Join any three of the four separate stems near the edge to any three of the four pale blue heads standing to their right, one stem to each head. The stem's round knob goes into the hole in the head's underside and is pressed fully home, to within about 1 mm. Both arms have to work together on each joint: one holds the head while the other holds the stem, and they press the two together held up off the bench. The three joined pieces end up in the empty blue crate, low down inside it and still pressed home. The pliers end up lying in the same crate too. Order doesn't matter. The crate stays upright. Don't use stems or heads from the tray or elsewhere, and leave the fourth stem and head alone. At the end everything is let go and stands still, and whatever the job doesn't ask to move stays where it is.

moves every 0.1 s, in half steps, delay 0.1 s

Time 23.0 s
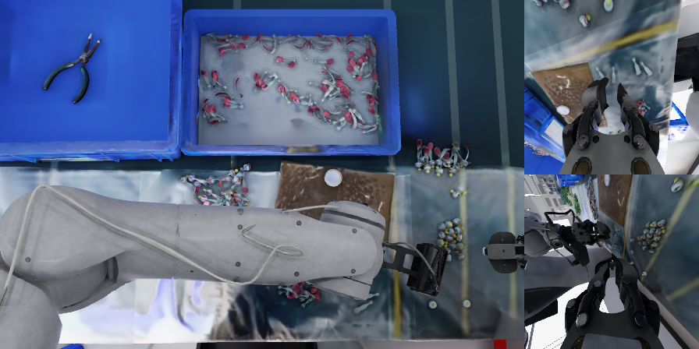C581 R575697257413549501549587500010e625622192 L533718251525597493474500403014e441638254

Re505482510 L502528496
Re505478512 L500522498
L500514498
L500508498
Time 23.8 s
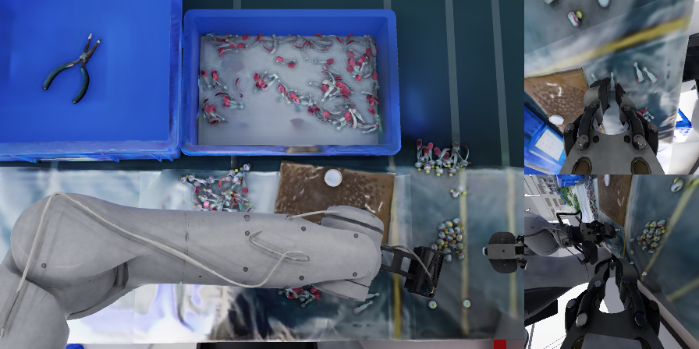C581 R575697257413549501549587500010e625620193 L534723250525597493473500404008e443640253

L500500500500500500492
L500500500500500500492
R480496505 L494474502
R463492510 L488448505500500496492
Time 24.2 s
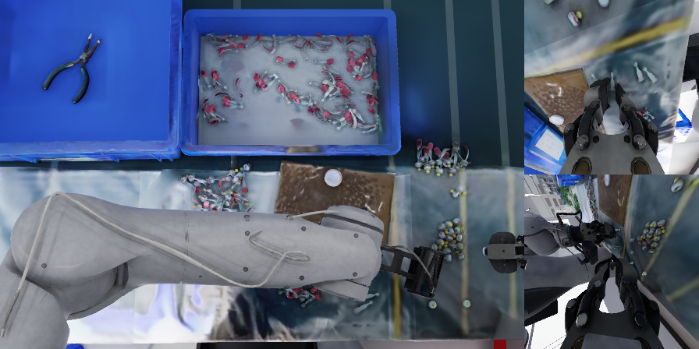C581 R574697257413549501549587500010e625620194 L533722250524597493473499404008e442640253

R443488513 L479444517499496484492
R433488514e498508502 L467456524499492476492e410504501
R429484516e496516502 L460470528497490474492e399510490
R431484516 L461474524494490470492
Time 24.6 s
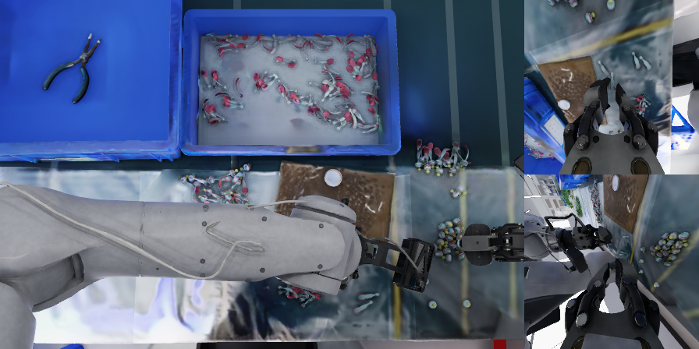C581 R563695260413549501549587499010e625622194 L529713253536593493476502403008e430638254

R429482518 L461478526496490470492
R427482516 L459478526496490472492
R427482516 L459478524494492472492
R427482518 L459478526496492472492
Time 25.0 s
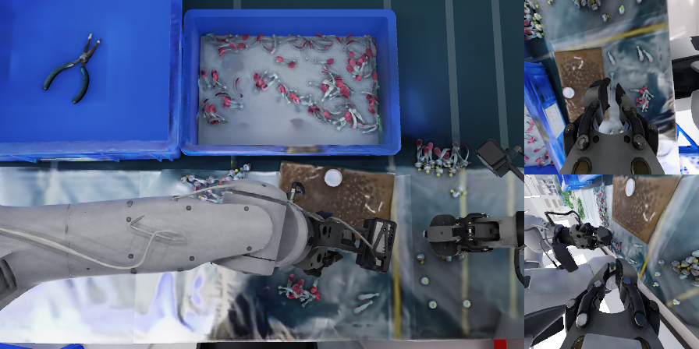C581 R552693262413550501550587499010e623627194 L523709257553584493482503402008e414639251

R427482518 L459478526496490472492
R427482518 L459478524494490470492
R427482518 L459480526496490470492
R425482518 L457480526496490472492
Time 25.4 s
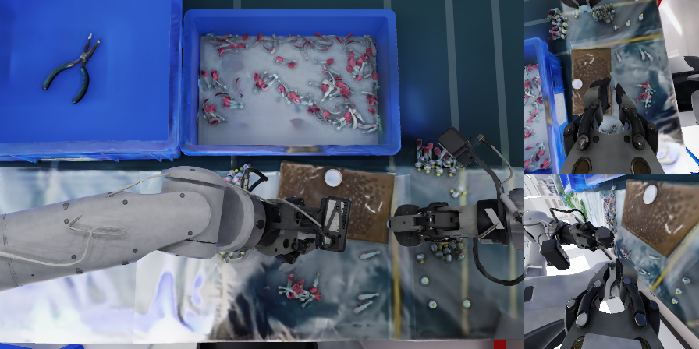C581 R537690266413550501550587499010e619636197 L515703262573568494489503401008e398638243

R425482518 L459480524494490472492
R427480518 L458480528494490472492e459504456
R455486511 L471492518497494486492e476506471
R458490508 L475492517499494488492
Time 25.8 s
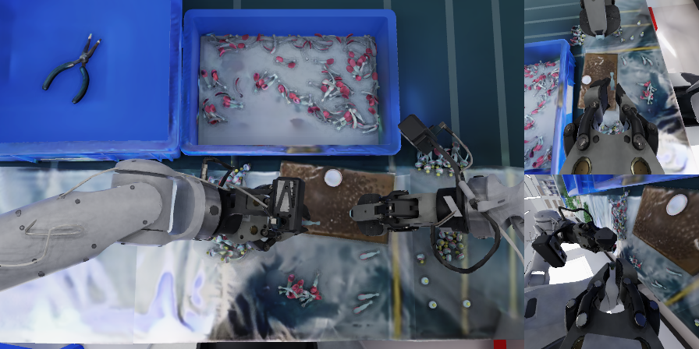C581 R524687269413549501549587499010e615644201 L508699267585553496495501400008e389638236

R456498508 L479484515499494482492
R452494509 L471490520497492484492
R470494506 L483498511498496492492
R476500503e482520503 L486498509500498494492
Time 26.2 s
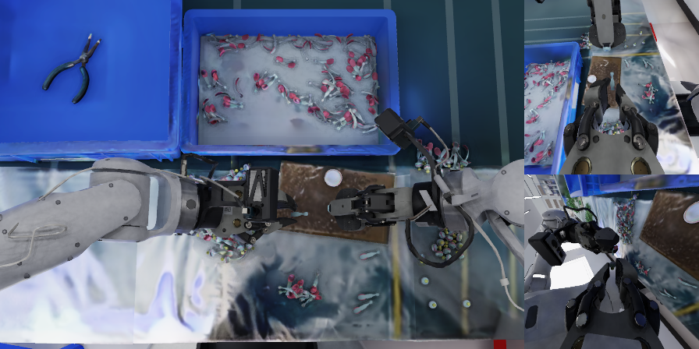C581 R516687271413549501549587500010e611648204 L505697269590544499498501400008e386638232

R478508501e482520501 L490494507500498492492
R476506499 L488498507500498494492
R482508499 L490498505500498496492
R486506501 L490498507
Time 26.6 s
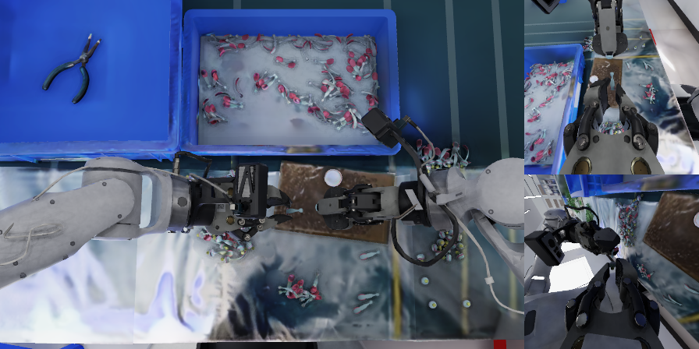C581 R512687271413549501549587500010e608651205 L503696270592539499499500400008e385638231

R488506503 L492498506500498498492
R488506501 L492498506500498496492
R488506501 L492498504
R488506501 L492500504498498498492
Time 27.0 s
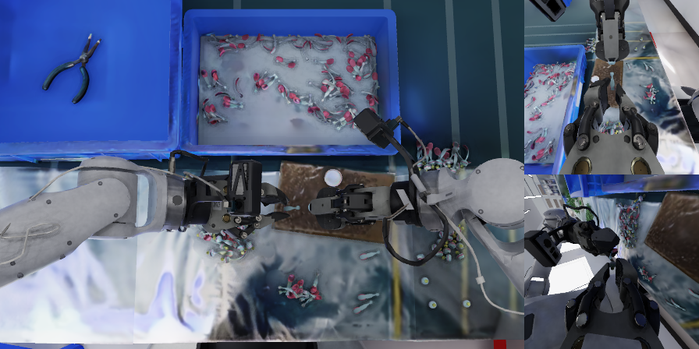C581 R510688271413549501549587500010e607653206 L502695271593537500500500400008e385638231

R492504500 L494498504
L496500502
hold
hold
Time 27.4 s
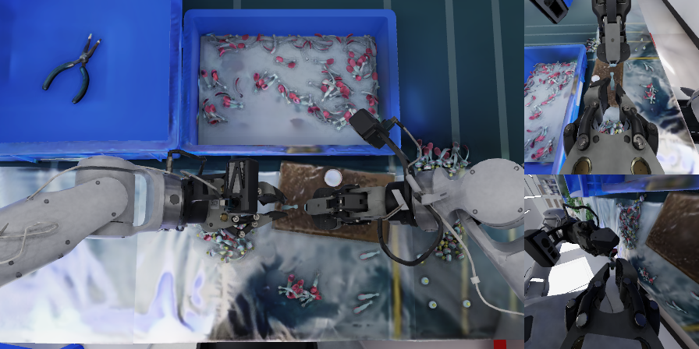C581 R509689271413549501549587500010e606654206 L501695271593537501501499400008e384638230

hold
R492498502
R486496503
R484498503
R486502501
R492502500
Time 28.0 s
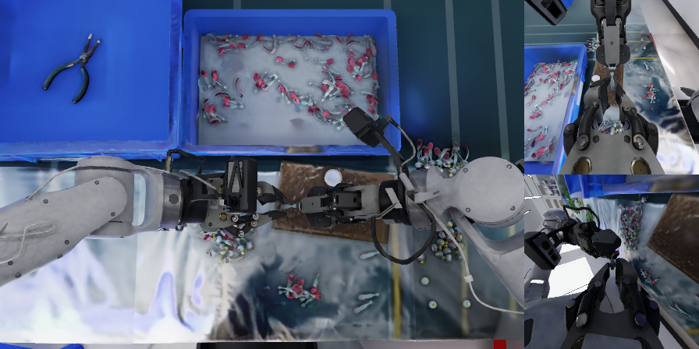C581 R506689272413549501549587500010e605655207 L501695271593537501501499400008e384638230

R494504498
R492506500
R494504498
R494506498
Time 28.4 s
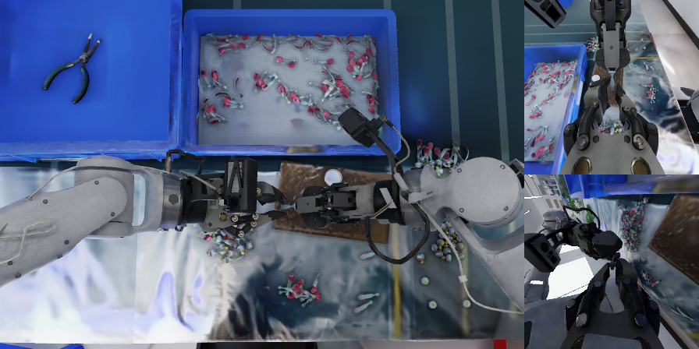C581 R505689272413548501548587500010e604655208 L501695271593537501501499400008e384638230

R492506498
R494506498
R496504498
hold
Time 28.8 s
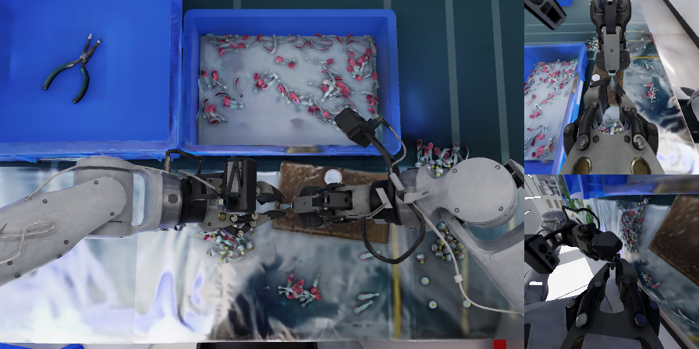C581 R504690272413549501549587500010e604656208 L501695271593537501501499400008e384638230

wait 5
R500502498500500500518
R500502498500500500518
R498502498500500500514
R500500498 L496506502
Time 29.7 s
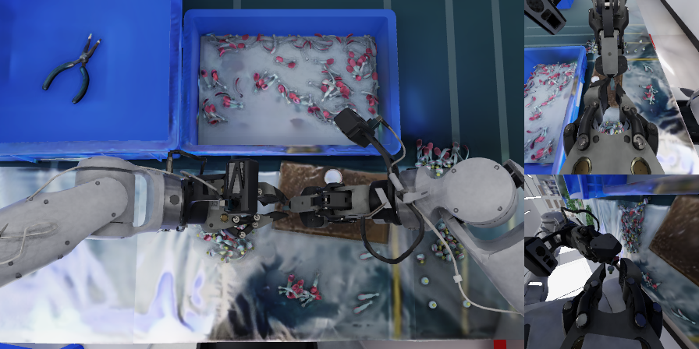C581 R504690272413549501549587500025e604656208 L502694271593536500501499400008e384638230

L494506502
L496504502
L496504502
R512492501 L483496511500498504492
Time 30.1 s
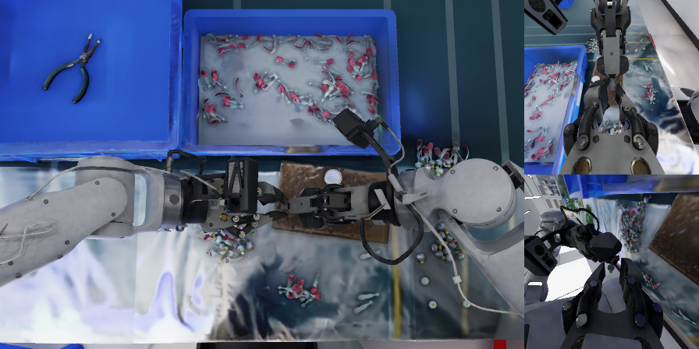C581 R504690272413549501549587500026e603656208 L502695271593536501501499400008e384638230

R524486501 L467490522499498510492
R538486498500500496500 L454480533499496514492
R546488491502500492500 L448474539501494514492
R547498485501498484500 L444474539501494514492
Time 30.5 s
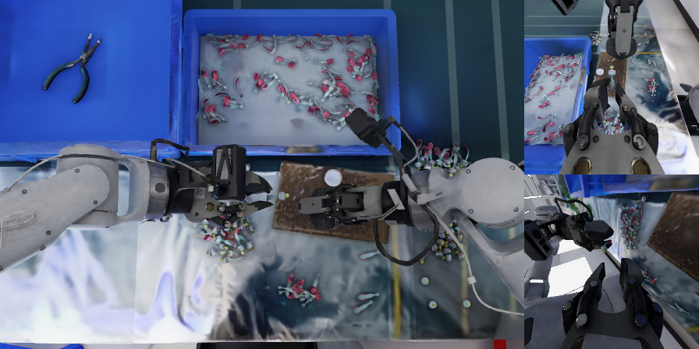C581 R509688271413550501550587500026e607653206 L494693276590543502503498400008e381633230

R547508477501496480500 L444474539499494516492
R545512475503496476500 L444474539499494516492
R545514473503498476500 L446474539501494516492
R540516472503496476500 L444480539499494516492
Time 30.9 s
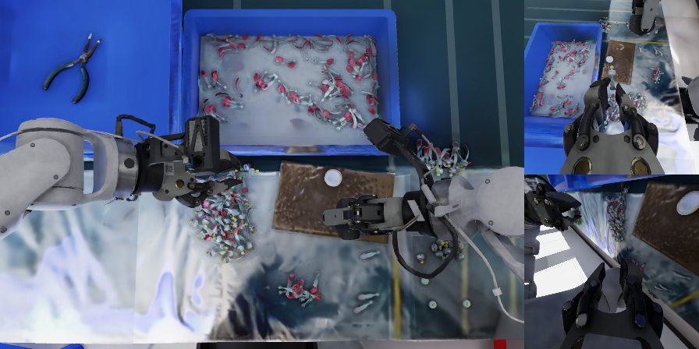C581 R517689267421561500561579502026e612646204 L483689283584553505508497400008e377627229

R542520472503496474500 L444482539499494516492
R540518472503496474500 L440486543499494518492
R538520470501496474500 L440486543499494518492
R538520470501496474500 L440490545501492516492e496488498
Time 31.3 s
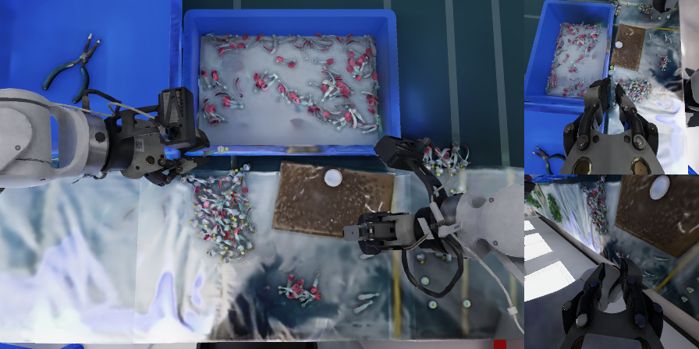C581 R524692262431573500573569505026e617640203 L473686289578562507512496401008e375622229

R538518468503496476500 L440492543499492516492e496490500
R538518470503494476500 L442496539497494516492
R540520468501494474500 L442496541499494516492
R538518470501496474500 L442498543499492516492
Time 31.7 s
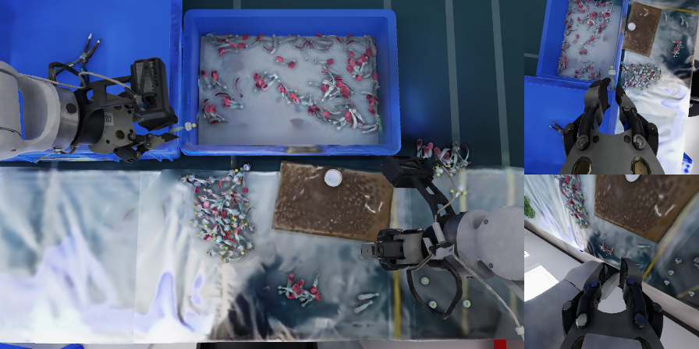C581 R533697256447585499584553508026e620634202 L460685298568572510517497402008e374619230

R538516472503496476500 L442500541499494518492
R538516470503496476500 L442500539499494518492
R538518470503496474500 L444500539499494516492
R536518468501496476500 L444512539499494516492
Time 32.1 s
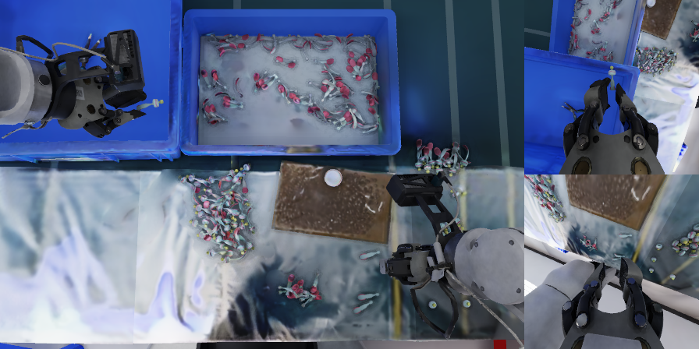C581 R541700251463593500592537511026e622629201 L447685306558580512522498403008e375616232

R536516470501496476500 L448522539499494514492
R538516472501496476500 L456538531499496512492
R536516470503496478500 L461548526499496510492
R536518472503496478500 L475560515496498506492
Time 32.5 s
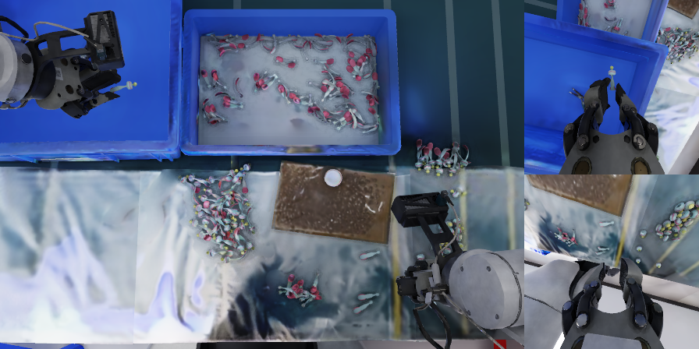C581 R549704245480598500597520514026e623627201 L437690314550586514526500404008e377617235

R536522470501496478500e500500496 L482568509
R534524472499496482500 L490572505
R530528470499498484500 L494574502
R521518479499500490500 L500546498
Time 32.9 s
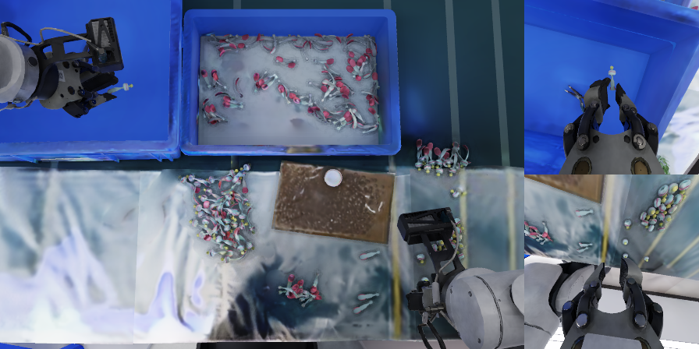C581 R555707241492600502598507517026e623626200 L433701316548587514527500404008e380621237

R515518483 L498540496
R517522489500500498500 L498540502e513504513
R521524489498500494500 L498546498e515504515
R514514491 L498526500
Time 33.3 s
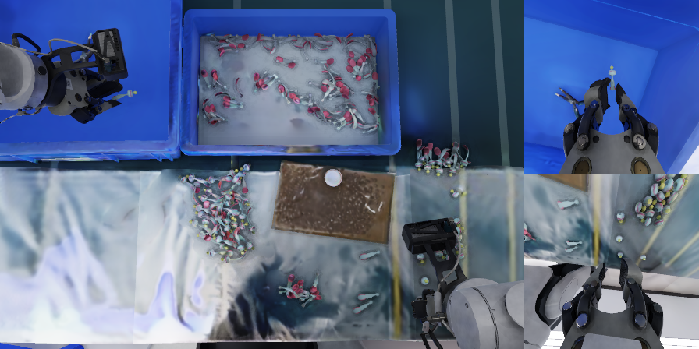C581 R560712238497600502599502517026e624624199 L432712316548587513527499404008e384624239

R508512494 L498520502
R508514494 L500520502
R510514493 L500524498
R510512493 L502522498
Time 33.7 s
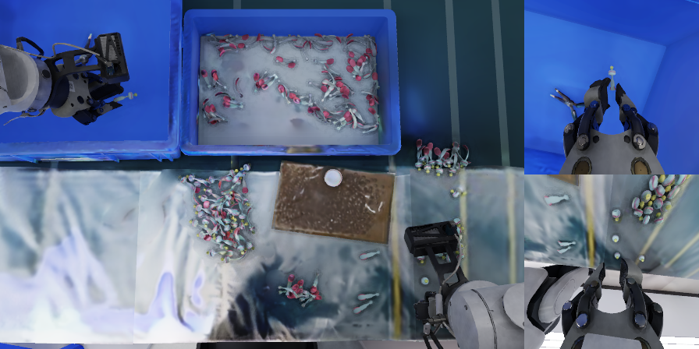C581 R561714237498600501599501517026e624624198 L432716317548587513527500404008e386625241

R508510496 L502518498e507492512
R508510494 L502514498e507490512
R508508496 L498510500
R508508496 L500510502
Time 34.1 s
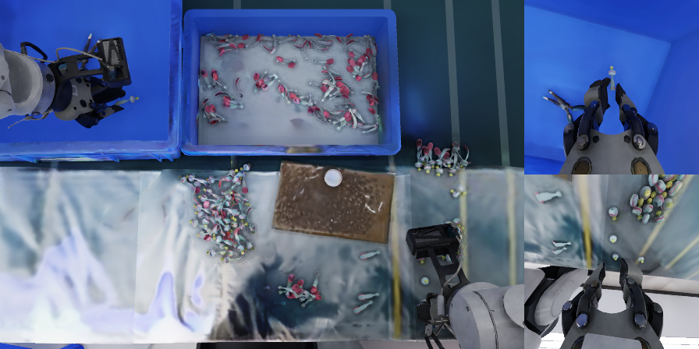C581 R562716236498600501599501517026e624623198 L431719317548587513527499404008e387625242

R506508496 L500512502
R504506496 L502510498
R504504498 L504506496
R502502500 L504502498e500490504
